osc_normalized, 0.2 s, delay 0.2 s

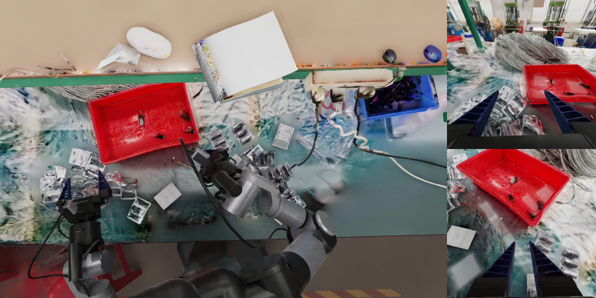R 356 -169 100, 57 31 -76, 53 -85 5, 33. L 438 218 165, 95 -15 -27, -15 -99 2, 103. Camera 279 -217 1071, 7 -3 -100, -39 -92 0

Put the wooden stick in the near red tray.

[-0.061, 0.033, -0.051, -0.044, 0.095, 0.072, 0.38, 0.000, 0.000, 0.000, 0.000, 0.000, 0.000, -1.00]
